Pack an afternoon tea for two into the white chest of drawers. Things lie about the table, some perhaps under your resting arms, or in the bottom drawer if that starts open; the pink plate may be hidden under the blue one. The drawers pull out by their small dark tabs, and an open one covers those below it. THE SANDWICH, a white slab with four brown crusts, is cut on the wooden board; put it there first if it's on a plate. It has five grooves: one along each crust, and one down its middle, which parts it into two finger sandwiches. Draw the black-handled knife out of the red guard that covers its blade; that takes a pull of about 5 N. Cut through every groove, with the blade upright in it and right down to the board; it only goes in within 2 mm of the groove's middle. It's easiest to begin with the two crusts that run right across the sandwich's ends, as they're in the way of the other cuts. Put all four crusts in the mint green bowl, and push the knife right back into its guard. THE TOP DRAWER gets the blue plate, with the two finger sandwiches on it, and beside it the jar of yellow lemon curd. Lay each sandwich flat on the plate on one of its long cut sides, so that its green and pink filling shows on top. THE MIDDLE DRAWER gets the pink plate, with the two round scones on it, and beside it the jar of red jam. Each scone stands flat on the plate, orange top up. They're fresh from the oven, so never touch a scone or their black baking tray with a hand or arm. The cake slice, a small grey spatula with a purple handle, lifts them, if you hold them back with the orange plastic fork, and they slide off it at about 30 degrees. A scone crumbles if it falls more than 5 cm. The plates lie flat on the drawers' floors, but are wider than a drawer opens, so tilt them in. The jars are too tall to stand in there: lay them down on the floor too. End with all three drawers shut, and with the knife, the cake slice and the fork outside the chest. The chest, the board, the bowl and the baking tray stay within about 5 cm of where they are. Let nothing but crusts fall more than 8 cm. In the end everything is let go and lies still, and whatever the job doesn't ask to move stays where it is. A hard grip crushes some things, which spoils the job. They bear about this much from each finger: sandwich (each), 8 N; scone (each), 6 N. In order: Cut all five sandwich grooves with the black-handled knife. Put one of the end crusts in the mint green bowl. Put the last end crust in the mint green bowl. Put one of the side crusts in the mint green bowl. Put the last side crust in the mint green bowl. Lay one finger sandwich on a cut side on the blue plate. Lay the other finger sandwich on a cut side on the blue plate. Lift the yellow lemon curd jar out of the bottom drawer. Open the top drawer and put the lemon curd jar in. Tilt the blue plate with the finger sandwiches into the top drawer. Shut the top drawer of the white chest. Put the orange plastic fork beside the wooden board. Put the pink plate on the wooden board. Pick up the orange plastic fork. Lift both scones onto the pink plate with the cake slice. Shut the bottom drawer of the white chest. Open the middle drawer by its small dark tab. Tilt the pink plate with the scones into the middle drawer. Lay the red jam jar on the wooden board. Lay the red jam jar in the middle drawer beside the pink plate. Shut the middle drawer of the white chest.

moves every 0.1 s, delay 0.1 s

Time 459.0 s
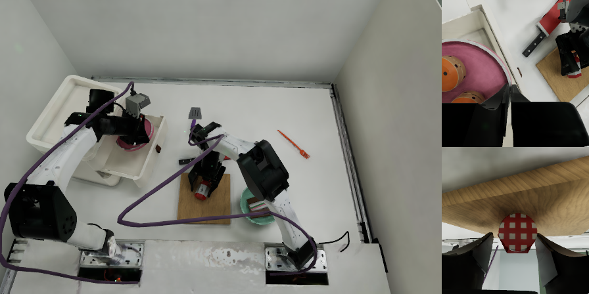C562 R487735326485591461593500464059 L441699362555574540576475440004

R506457499 L490511506505504509497
R505460498 L490509506504503508497
R503455508506497504500 L490513505504504509497
R501451517512496507500 L490516504505505511497
